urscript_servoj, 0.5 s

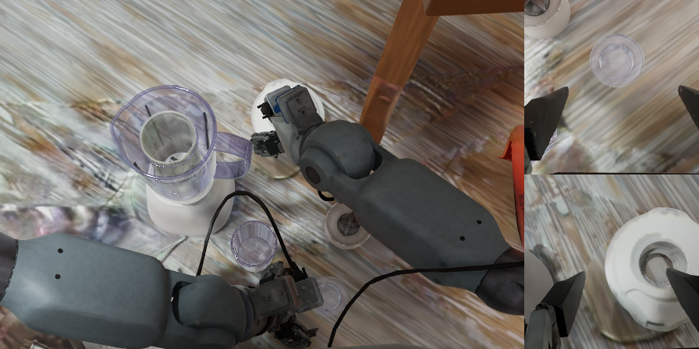R joints -38 67 -27 76 51 -39 19, 521 -37 94, 47 25 -84, 46 -89 0, 71. L joints 8 -63 94 -103 -65 22 -26, 215 -72 99, 13 -48 -87, -96 -27 0, 88. Camera 105 5 1218, 28 -2 -96, -6 -100 0
servoj([-0.6671, 1.1753, -0.4691, 1.3303, 0.8841, -0.6730, 0.3260]) # right
rq_move(77) # right
servoj([0.1472, -1.1053, 1.6473, -1.7916, -1.1306, 0.3878, -0.4556]) # left
rq_move(33) # left

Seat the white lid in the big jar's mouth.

servoj([-0.5751, 1.2800, -0.6107, 1.0149, 0.8890, -0.4910, 0.2185]) # right
rq_move(173) # right
